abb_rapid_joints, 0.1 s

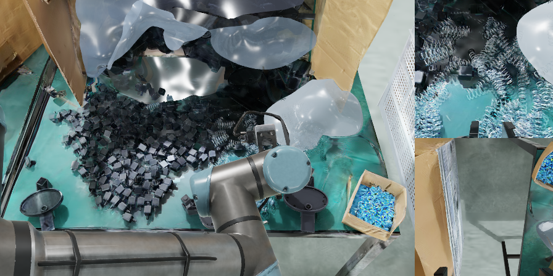R joints 44 -127 111 -96 -71 -41, 372 -542 411, 47 -1 -88, 2 100 0, 88. L joints 17 -58 97 -133 -60 101, 447 -68 60, 50 8 -87, 14 -99 0, 26. Camera -1 -4 842, 56 7 -82, 4 -100 -5
T_ROB_R: MoveAbsJ [44.4,-126.7,111.2,-95.6,-71.2,-40.7], vmax, fine, tool0;
T_ROB_R: g_MoveTo 87.6;
T_ROB_L: MoveAbsJ [17.0,-58.1,96.6,-133.4,-60.4,100.5], vmax, fine, tool0;
T_ROB_L: g_MoveTo 26.3;

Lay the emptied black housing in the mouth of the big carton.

T_ROB_L: MoveAbsJ [17.0,-58.5,96.3,-132.6,-60.4,100.4], vmax, fine, tool0;
T_ROB_L: g_MoveTo 65.9;
